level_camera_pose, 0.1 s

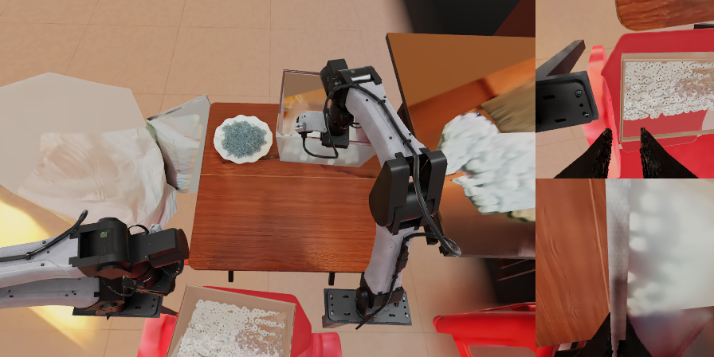R 180 687 487, 1 99 10, 10 -10 99, 3. L -213 732 126, 13 99 -11, 98 -15 -14, 25. Camera 836, 2 88 48, 100 -2 0
R545672372501599510510490599003 L447683281513599489598485486025

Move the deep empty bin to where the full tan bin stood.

R545672371502599511510489599000 L447683281513599489598486486026
